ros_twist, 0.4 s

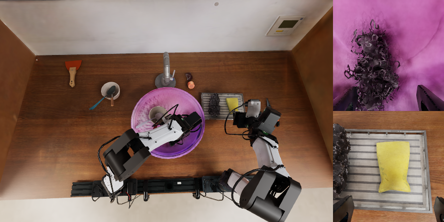R 317 -360 107, 72 0 -70, -1 -100 -1, 73. L 228 -36 35, 10 3 -99, 51 -86 2, 57. Camera 28 25 915, 36 -2 -93, -3 -100 1

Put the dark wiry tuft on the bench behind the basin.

right_twist: {linear: {x: 0.000, y: 0.000, z: 0.000}, angular: {x: 0.00, y: 0.00, z: 0.00}}
right_gripper: {position: 0.074}
left_twist: {linear: {x: 0.000, y: 0.000, z: -0.011}, angular: {x: 0.00, y: 0.00, z: 0.00}}
left_gripper: {position: 0.056}
